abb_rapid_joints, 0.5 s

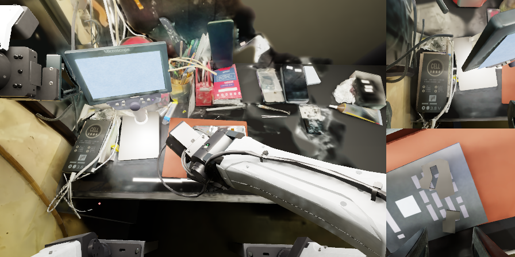R joints 49 92 54 -47 12 64, 209 -42 36, 21 -7 -98, -27 -96 1, 38. L joints 13 77 98 -83 7 11, 280 272 302, 48 -1 -88, 0 -100 1, 98. Camera 58 2 556, 49 1 -87, 2 -100 0
T_ROB_R: MoveAbsJ [48.9,92.2,53.8,-46.8,11.6,64.1], vmax, fine, tool0;
T_ROB_R: g_MoveTo 38.2;
T_ROB_L: MoveAbsJ [12.8,77.1,97.9,-82.9,6.7,10.8], vmax, fine, tool0;
T_ROB_L: g_MoveTo 98.2;

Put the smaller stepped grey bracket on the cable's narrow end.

T_ROB_R: MoveAbsJ [49.3,91.8,53.6,-46.6,13.4,65.2], vmax, fine, tool0;
T_ROB_R: g_MoveTo 38.7;
